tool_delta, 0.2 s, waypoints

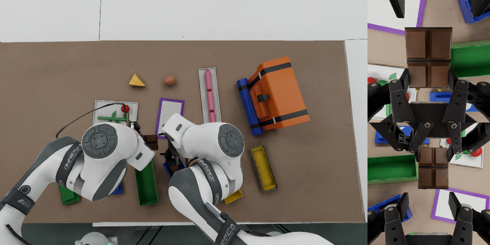R -82 710 12, -54 84 -2, -8 -3 100, 65. L -169 738 15, 0 100 1, 7 1 -100, 58. Camera 870, -1 99 12, 100 1 0

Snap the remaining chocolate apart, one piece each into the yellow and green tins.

R512510511502505502501 L500500500500500500460
